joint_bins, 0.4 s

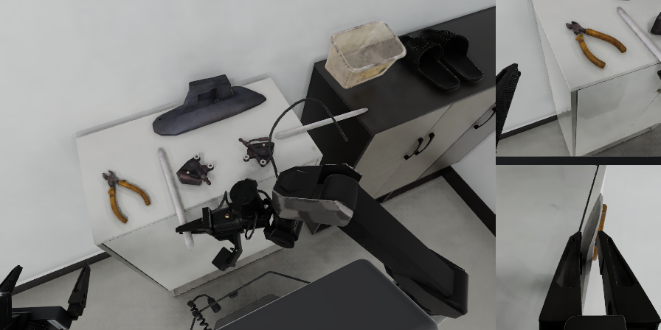R joints 42 144 -50 -80 29 -104, 333 79 7, 30 93 -22, 1 22 97, 15. L joints 6 77 -5 -59 -27 7, 293 286 162, 90 -35 -26, -37 -93 0, 106. Camera 66 38 670, 47 -21 -86, -42 -91 0

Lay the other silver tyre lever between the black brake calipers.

129 127 129 127 126 129 92 128 128 128 128 128 128 255
